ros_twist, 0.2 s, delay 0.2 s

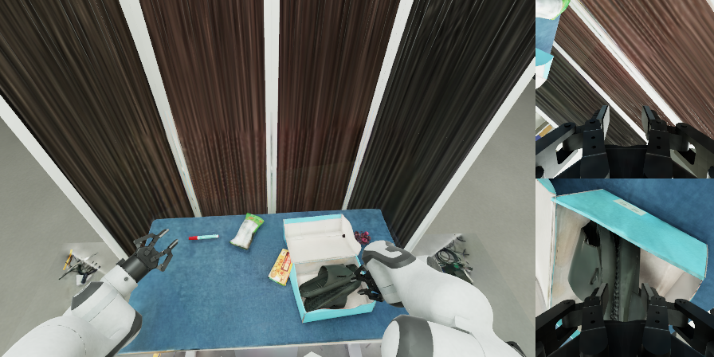R 381 -324 130, 21 41 -89, -78 -49 -40, 38. L 434 342 355, 83 -56 -2, 43 61 67, 38. Camera -42 -16 1154, 69 3 -73, 3 -100 -2

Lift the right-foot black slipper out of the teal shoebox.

right_twist: {linear: {x: -0.005, y: -0.007, z: -0.007}, angular: {x: 0.07, y: 0.03, z: 0.03}}
right_gripper: {position: 0.038}
left_twist: {linear: {x: 0.000, y: 0.000, z: 0.000}, angular: {x: 0.00, y: 0.00, z: 0.00}}
left_gripper: {position: 0.038}
